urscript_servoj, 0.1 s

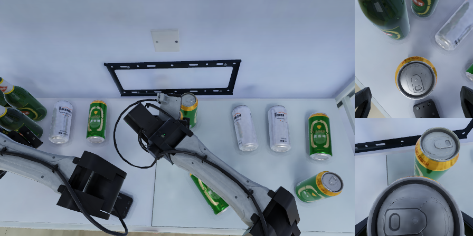R joints 70 130 125 -59 35 47, 274 158 169, 66 14 -74, 24 -97 3, 66. L joints 94 57 63 -74 10 22, 12 514 205, 13 38 -92, 94 -33 0, 98. Camera -1 3 787, 42 21 -88, 37 -93 -5
servoj([1.2165, 2.2670, 2.1748, -1.0227, 0.6023, 0.8169]) # right
rq_move(83) # right
servoj([1.6487, 0.9950, 1.0948, -1.2895, 0.1662, 0.3893]) # left
rq_move(1) # left

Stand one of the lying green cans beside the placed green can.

servoj([1.2041, 2.2381, 2.1535, -0.9328, 0.6792, 0.8208]) # right
rq_move(190) # right
rq_move(0) # left
